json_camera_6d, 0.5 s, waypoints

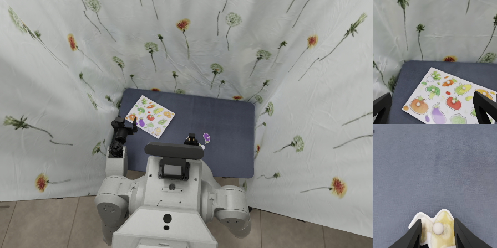R 35 106 1386, 4 -53 85, 100 6 -1, 36. L -343 -32 1154, 8 -77 63, 100 9 -1, 89. Camera 1371, 2 -32 -95
{"right": {"position": [0.035, 0.106, 1.386], "rotation": [0.045, -0.846, -0.531, 0.998, 0.057, -0.006], "gripper": 0.036}, "left": {"position": [-0.343, -0.032, 1.154], "rotation": [0.045, -0.626, -0.778, 0.996, 0.088, -0.012], "gripper": 0.089}}

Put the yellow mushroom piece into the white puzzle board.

{"right": {"position": [0.035, 0.108, 1.392], "rotation": [0.040, -0.850, -0.526, 0.999, 0.050, -0.005], "gripper": 0.036}, "left": {"position": [-0.343, -0.033, 1.151], "rotation": [0.046, -0.624, -0.780, 0.996, 0.086, -0.010], "gripper": 0.089}}
